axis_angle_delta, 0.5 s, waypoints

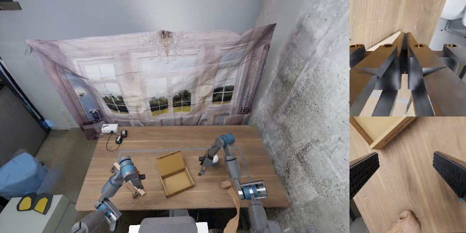R 511 -231 140, 4 18 -98, 95 -32 -2, 74. L 391 170 169, 3 -10 -99, -96 -27 0, 0. Camera -67 -7 1304, 69 -4 -72, -5 -100 1

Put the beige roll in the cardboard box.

right position: -4.3 -13.4 -2.5; rotation: -0.32 -0.01 0.95 31.3; gripper: 7.6
left position: 0.0 0.1 -0.1; rotation: 0.74 0.13 -0.67 0.4; gripper: 0.0
